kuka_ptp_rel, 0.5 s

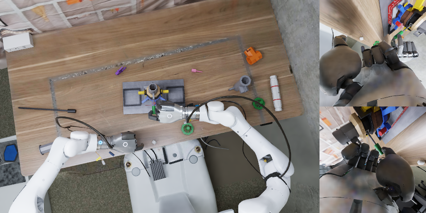R joints -36 -48 -36 -102 -88 39 -28, 472 9 129, 48 46 -75, -18 -78 -60, 13, tips -43 -148 236, -43 -171 236, -11 -127 172, 11 -127 167, 23 -134 139. L joints -25 71 109 -106 77 -43 41, 347 133 98, 25 -21 -94, 0 -98 22, 54, tips -79 133 220, -78 200 222, -32 148 127, -13 151 125, 2 166 111. Camera 290 20 1384, 16 -3 -99, -21 -98 0

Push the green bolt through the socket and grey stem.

R: PTP_REL {A1 1.21, A2 0.70, A3 -0.42, A4 1.58, A5 -0.38, A6 0.51, A7 -0.61}
R: GRIP(0.0)
L: GRIP(56.0)
